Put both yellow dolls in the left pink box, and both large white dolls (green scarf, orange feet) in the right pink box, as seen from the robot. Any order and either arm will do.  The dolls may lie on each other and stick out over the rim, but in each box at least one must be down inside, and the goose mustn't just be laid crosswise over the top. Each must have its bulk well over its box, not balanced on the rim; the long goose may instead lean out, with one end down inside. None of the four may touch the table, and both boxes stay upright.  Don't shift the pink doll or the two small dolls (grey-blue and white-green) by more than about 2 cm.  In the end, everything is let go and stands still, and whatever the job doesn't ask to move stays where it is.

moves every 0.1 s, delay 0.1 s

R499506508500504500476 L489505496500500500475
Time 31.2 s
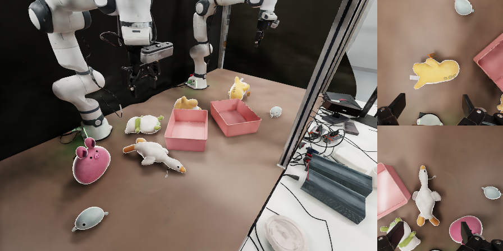C535 R456569399494600505441500419087e366513469 L623569597494600505449501414089e536511670

R499512516499508500476 L479510492499500500475
R499516524499510500477 L470513488498499500478
R498516525499511500487 L470513489498499500488
R498517523499512500500 L471514489
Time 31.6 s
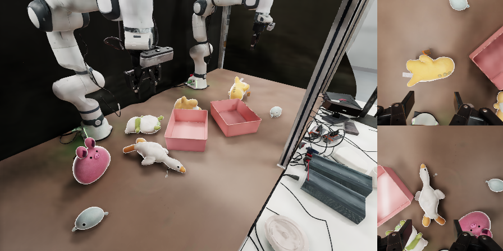C535 R455573406494600505432499427064e363512472 L614573594494600504449500414065e532511673

R499518523499512499500 L471514488498499500500
R499517524499511499500 L471514489
R498516524499511499500 L471513490
R498516523499512500500 L470514489498500500500
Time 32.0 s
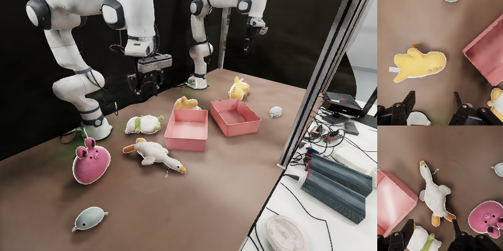C535 R455581416495600504419499441062e357511478 L600580589493600502450498414063e526511678

R498517524499512500500 L470514487
R499517524499511500500 L471514490498499500500
R498517524499511499500 L471513489
R498517523499511499500 L471513488498499500500
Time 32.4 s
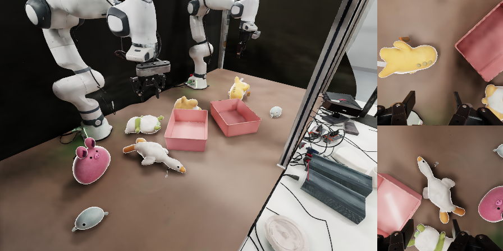C535 R455588425495600504411497454062e354511482 L589585585493600500450496414063e523511680

R498517523499512499500 L471513489
R499517524499512500500 L471513489498499500500
R499516524499511500500 L470513489
R498516523499511499500 L470514488498499500500
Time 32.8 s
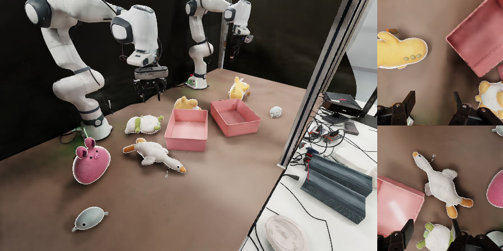C535 R454595435496600504404497471062e350511486 L577590580492600498451495413063e519512683

R498517523499512499500 L471514489
R498517524499512500500 L471514489497499500500
R499517524500511500500 L471513489
R499516523500511499500 L471513489
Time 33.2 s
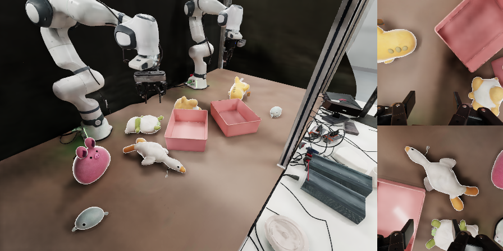C535 R454602445496600503401496488062e348512490 L565596575492600496451492413063e517512685

R498516523499511499500 L471513489498500500500
R498516524499511500500 L471513488
R499517524499512500500 L471514489
R499517522499512499500 L471513489498499500500
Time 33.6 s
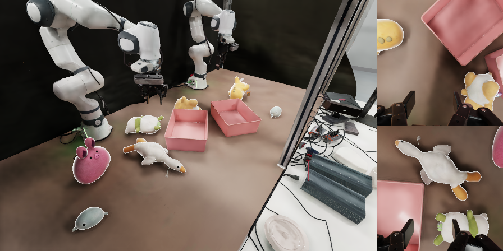C535 R453610456496600503400496507062e345512493 L551603570492599494451491413063e516513685

R498517523499511499500 L471514488
R498516524499511499500 L472515488
R499516523500512500500 L471514487499499500500
R499517523500512500500 L471513487498499500500
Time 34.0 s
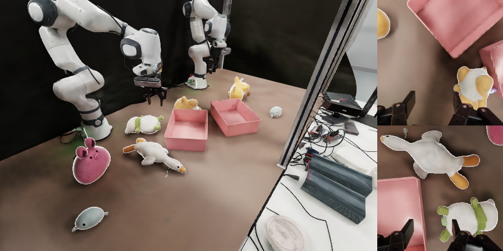C535 R453616464497600502402497522062e344513496 L540608566491599492452489413063e515513685

R499517523500511499500 L471514489
R499517524499511499500 L471514489498499500500
R498517524499512499500 L471514487
R498516523499512500500 L471514487498499501500
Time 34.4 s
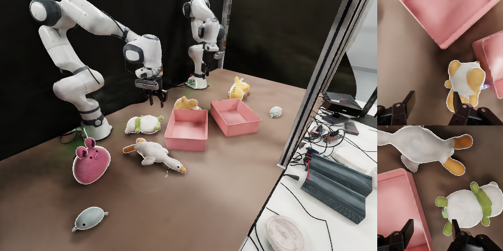C535 R452624476498600502408497540062e344513498 L526614561491599490453487413063e515512682

R498516523500511500500 L471514488
R499516523500511500500 L471513488498499501500
R500517523500512499500 L471513488
R500518523499512499500 L470513487498500500500
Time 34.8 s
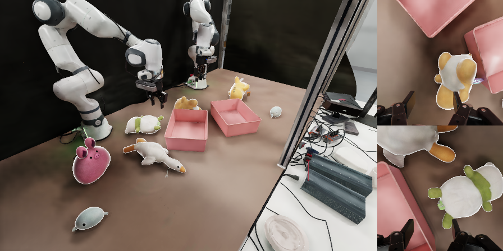C535 R451630484498600502416497553062e345514499 L515619557490599488454485413063e516512677

R499517523499511499500 L471514487
R499515521500510500500 L473513488498499500500
R500513517500508500500 L476512489
R501508510500505500500 L486507493
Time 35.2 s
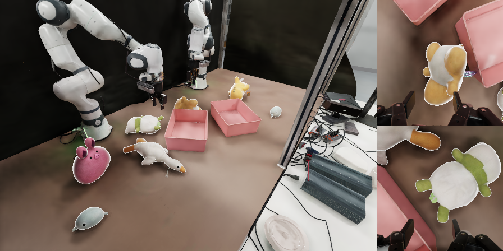C535 R451637494499600502426498567062e347514500 L502625552490598485454482413063e518512671

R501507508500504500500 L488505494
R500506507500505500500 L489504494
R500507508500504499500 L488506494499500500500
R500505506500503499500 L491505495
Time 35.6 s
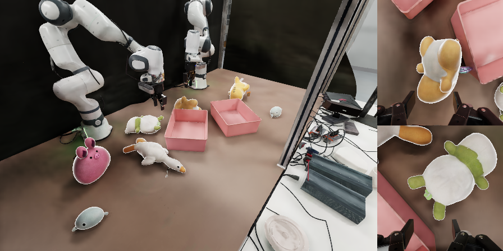C535 R451639497499600502429498571062e348513499 L497627551490598485454482413063e519512667

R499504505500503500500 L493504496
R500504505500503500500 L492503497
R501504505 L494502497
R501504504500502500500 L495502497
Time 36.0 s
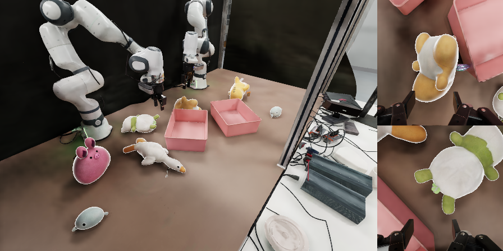C535 R451641499499600502432498573062e349513500 L494629549490598485454482413063e519512665

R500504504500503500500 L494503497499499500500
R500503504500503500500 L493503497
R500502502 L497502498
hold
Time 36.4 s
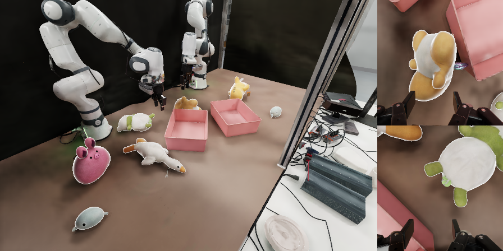C535 R451642501499600502434498575062e350513500 L492630549489598484455481413063e520512663

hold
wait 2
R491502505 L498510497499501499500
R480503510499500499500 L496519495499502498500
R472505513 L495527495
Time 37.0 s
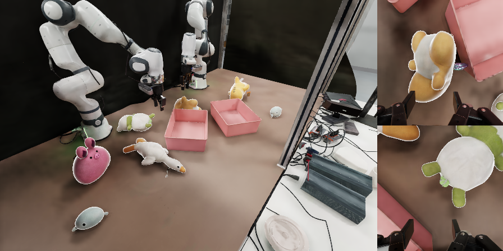C535 R449643502499600502435498576062e348514500 L491632548490598484454481413063e521513661

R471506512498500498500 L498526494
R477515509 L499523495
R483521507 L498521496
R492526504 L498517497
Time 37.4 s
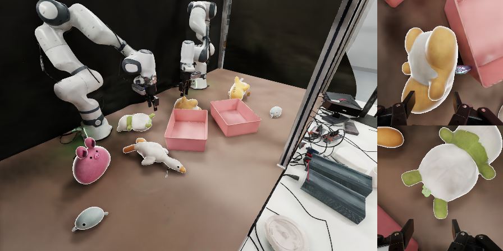C535 R438647507500600500435500576062e339516504 L490643546491598484453481414063e525515651

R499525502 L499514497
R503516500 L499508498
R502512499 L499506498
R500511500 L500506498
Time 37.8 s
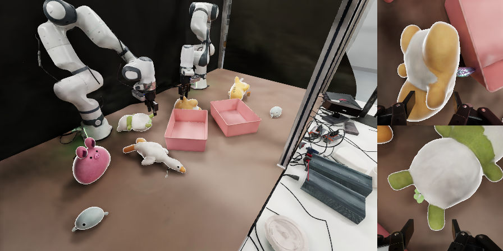C535 R437656507500600501435500576062e348514501 L490648545491598483453481414063e528516646

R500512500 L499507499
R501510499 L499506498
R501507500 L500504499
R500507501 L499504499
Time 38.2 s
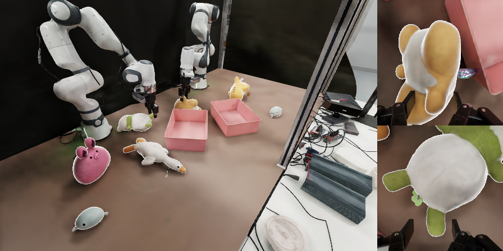C535 R437661508500600501435500576062e353513499 L490650545491598483453481414063e529517643

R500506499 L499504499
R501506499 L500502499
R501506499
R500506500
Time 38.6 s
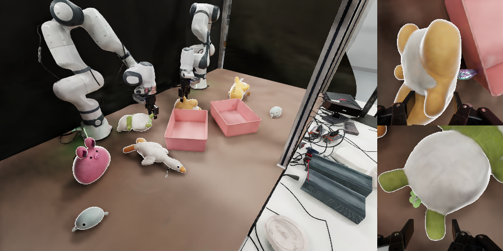C535 R437663508500600500435500576062e356513498 L490651544491598483453481414063e529518642

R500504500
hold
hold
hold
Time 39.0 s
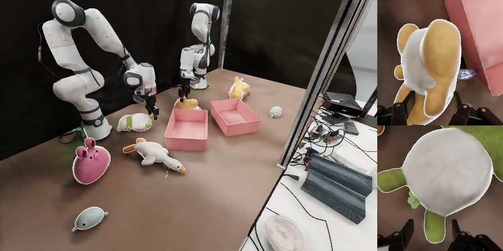C535 R437664508500600500435500576062e358513497 L489652544491598483453481414063e529518642

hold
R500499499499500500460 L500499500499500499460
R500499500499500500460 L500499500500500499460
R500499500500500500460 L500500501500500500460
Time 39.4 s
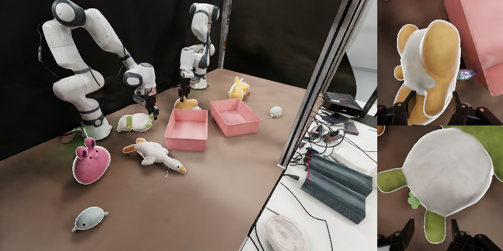C535 R437664508500600500435500576055e358513497 L489651544492598483453481414056e529518643

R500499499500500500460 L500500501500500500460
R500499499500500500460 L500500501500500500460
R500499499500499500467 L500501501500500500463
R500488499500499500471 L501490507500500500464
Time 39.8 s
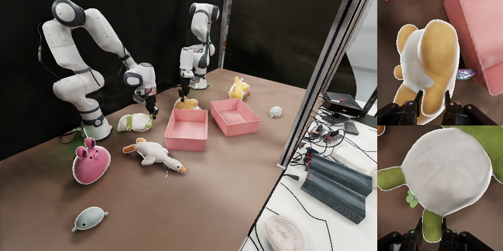C535 R437664508501600500435500576028e357513498 L489651544492598483453481414036e528517644

R500477500500500500472 L502478512500500500465
R500462501500500500472 L503460515500500500465
R500456501 L502451514
R505455497 L505450507
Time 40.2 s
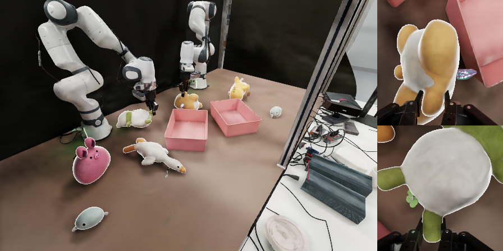C535 R438653507501600499434501576027e345515502 L490640548492598482453480414035e523514655

R509456497 L510452502
R511465496 L515462497
R511473495 L516471498
R506488497 L508488500
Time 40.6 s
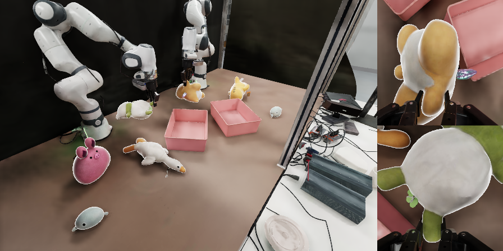C535 R442637506501600500435501576027e334517506 L495621548492598482453480414035e517512669

R501495499 L501497501
R498500501 L498502501
hold
hold
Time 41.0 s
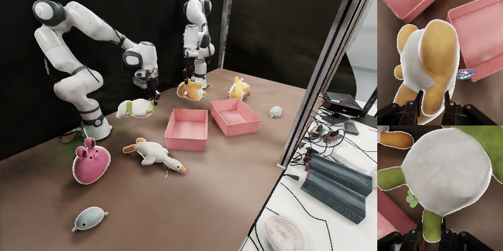C535 R443635505501600500434501576027e335517506 L496619548492598482453481414035e517512671

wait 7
R512497495500500499490 L510496498500497501490
R523494491499500498490 L521493495500493501490
R533493487499500497490 L530491494500491501490
R534494487499501498490 L529492495501491501490
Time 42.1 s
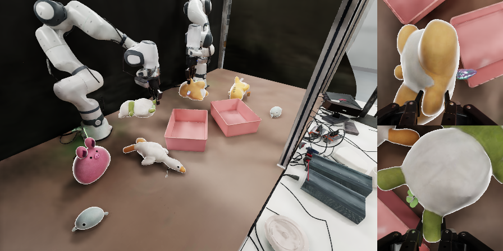C535 R450633502504600499434503576027e339516505 L504617546492598481461480410035e518512670

R533494487499501497490 L529493495500491501490
R533493488499500497490 L530494495500491502490
R533493488499500497490 L530495494500491502490
R533494488499501497490 L529496494500491502490
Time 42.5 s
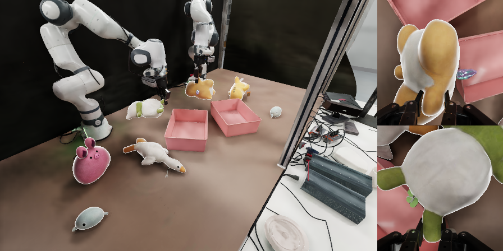C535 R462630497508600498435506576027e348514501 L515615544492598480472479406035e519512670

R534493487 L529497493500491501490
R534494487499500497490 L530499494501491501490
R534493488499500497490 L531499493500491502490
R533493489499501497490 L531499493500491502490
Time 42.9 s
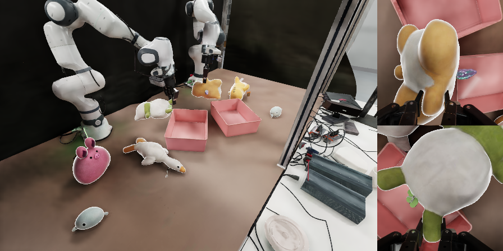C535 R475627491512599497436510576027e358513495 L528614541492597479486478403035e521512667

R533493488499501497490 L530500494500491502490
R535492487499500497490 L528501493500491501490
R534494487500500497490 L530502493500491501490
R534493488500501497490 L531503493500491502490
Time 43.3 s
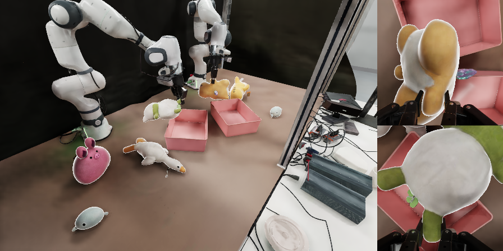C535 R488624485516599496437514576027e368513486 L540614537492597477500477403035e525512664

R534493488499501497490 L531503493500491502490
R534492488499500497490 L530503492500491502490
R533493488499500497490 L528505493500491502490
R533494487499501497490 L529507493500491502490
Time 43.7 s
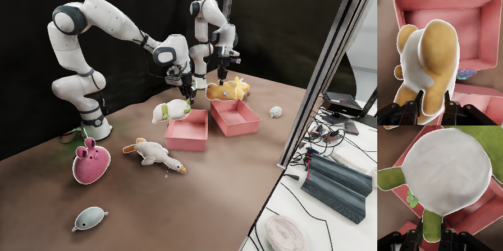C535 R502621480521598495438517576027e377515475 L553615534491597476515477404035e530513659

R534499489499501497490 L529510493500491501490
R534502488500501497490 L528513493500492501490
R531511487500501497490 L524518494500493501490
R529517489499500497490 L522522495500494501490
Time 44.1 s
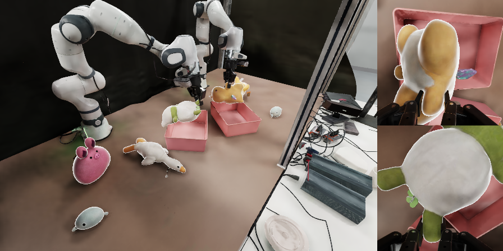C535 R515621474525597494439520577027e386520466 L565620531492596475527478406035e536514654

R520527495 L514526496500495501490
R513531497e519511499 L509528497500497501490
R506532498e514508505 L504528500
R503528501 L502525501
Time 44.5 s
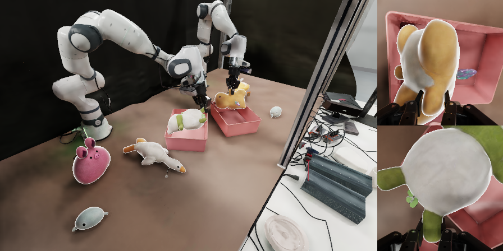C535 R521634471526596493440522576027e395526462 L571633530491596474533478408035e542517648

R501519501 L500514501
R503515498 L500511500
R503514500 L501511500
R502515501e507503508 L501513500
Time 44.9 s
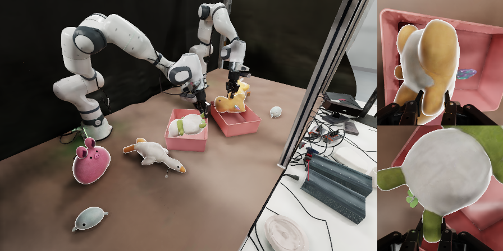C535 R521641472526596493439522576027e398528463 L571639530491596474533478408035e545518645

R502513500e506501511 L500511500
R502508501 L500507501
R501507501 L500507501
R501507499 L500507500
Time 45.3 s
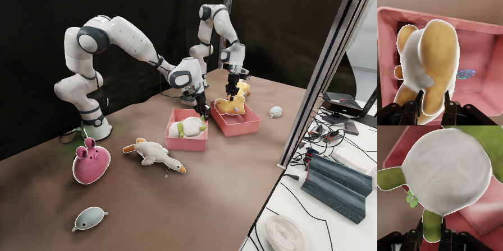C535 R521645472526596493439522576027e400529465 L571642530491596474533478408035e546519644

R502508500 L500506500
R502508501e503501509 L500506501
R502508500e504501511 L501507501
R501505502 L500505500
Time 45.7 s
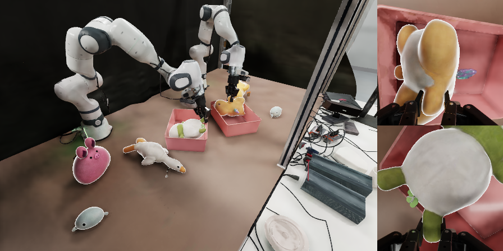C535 R522648471526596493440522577027e401530466 L571645530491596474533478408035e547520642

hold
R501499498
hold
hold
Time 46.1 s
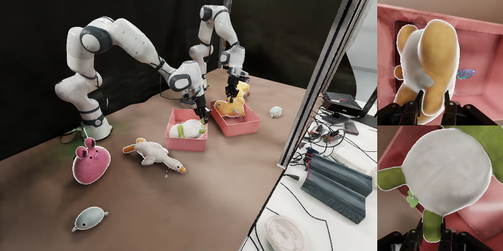C535 R522649471526596493440522577027e402530467 L571646530491596474533478408035e547520642

hold
hold
hold
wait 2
R500501500500500499536 L500500501500500499529
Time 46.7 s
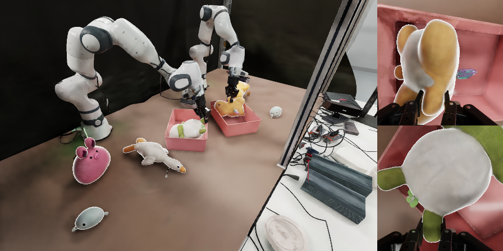C535 R522649472527596493440522577027e402530467 L571646530492596474533478408035e547520642

R500501500500500499536 L500499501500500500529
R499501500500500500536 L500499500500500500529
R499499500500500500529 L500500499500500500521
R496488500500500500520e493493510 L501488504500500500512
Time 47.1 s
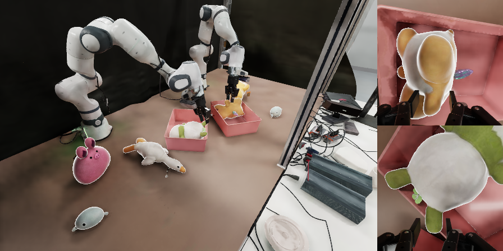C535 R522649472527596493440523577047e401529468 L571645530492596474533478408056e546520643

R493478501500500500512e486487513 L503475507
R486468500500497501500 L504465516501503500500
R481467497499495503500 L505466522501506499500
R480477487498490504500 L507476526501508498500
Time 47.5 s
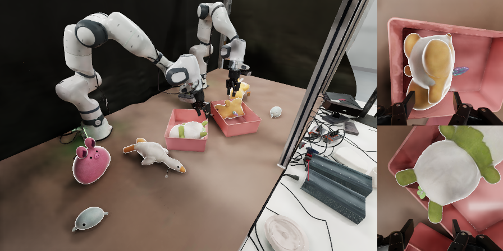C535 R518637471527596493437523574063e395524471 L573632536493597475529478407064e541516650

R480487485498486505500 L508484529500511497500
R481501483499485505500 L509494531501514497500
R483505482499484505500 L511499533501515497500
R484507483499483504500 L511501533501515497500
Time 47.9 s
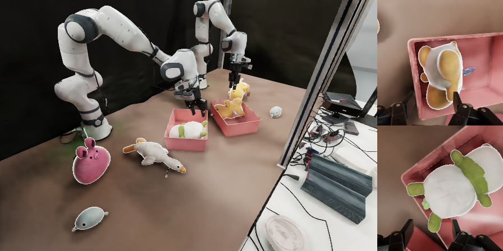C535 R510635464521598495420520557063e389521470 L578628548494597478509479403064e534513659

R484506483499484504500 L510500532501515496500
R483506482499484504500 L510499533501516496500
R484506483499484505500 L510499533502516497500
R484506483499484504500 L512500534502515497500
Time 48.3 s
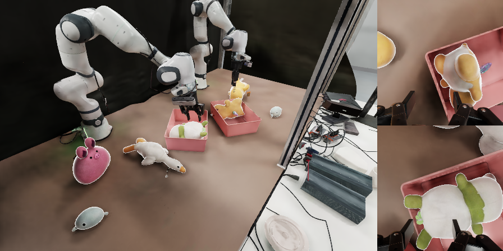C535 R505638457517599497409516538063e387520468 L582628560495598481488481403064e530512665

R484506482499483504500 L511500533501515497500
R483506482500483504500 L511500533501516497500
R484506482501484504500 L511500534502516497500
R485506482501484504500 L511499533502516497500
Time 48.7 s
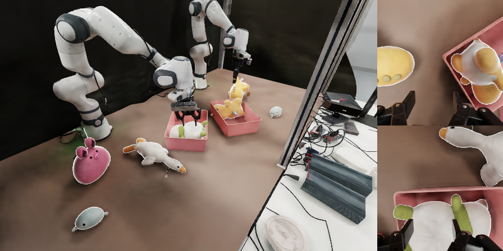C535 R498641449511599500402511514063e386520465 L587627574496599484465484408064e526511672

R484506483500484504500 L511500533502516497500
R485506484501483504500 L511500534502516497500
R485507483501483503500 L512500534502516497500
R485507482502484503500 L511499533502515498500
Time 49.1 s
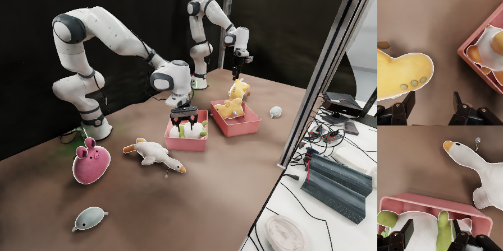C535 R492643441505600502401506488063e385520463 L592627588497599488443489419064e522511678

R485507482502484503500 L511499533502516498500
R485506483502483504500 L511500533502516498500
R486507483502483503500 L511500533502516498500
R486507483502484503500 L511500534502516498500
